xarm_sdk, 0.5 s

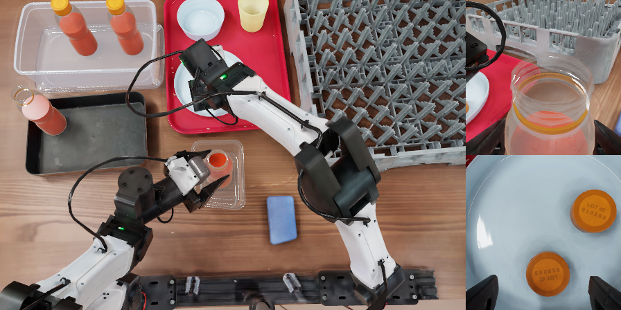R 441 62 65, 44 12 -89, 20 -98 -3, 63. L 243 60 126, 53 -81 -26, -84 -55 -2, 60. Camera 24 31 890, 30 -1 -95, -3 -100 0
right.set_servo_cartesian([440.9, 61.7, 64.6, -178.3, -27.3, 10.9])
right.set_gripper_position(552)
left.set_servo_cartesian([242.8, 60.2, 126.5, -175.6, -74.9, -61.1])
left.set_gripper_position(524)

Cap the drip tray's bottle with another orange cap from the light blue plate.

right.set_servo_cartesian([442.3, 59.7, 53.6, -179.0, -26.6, 10.7])
right.set_gripper_position(550)
left.set_servo_cartesian([236.2, 68.0, 98.5, -185.4, -69.6, -49.7])
left.set_gripper_position(426)
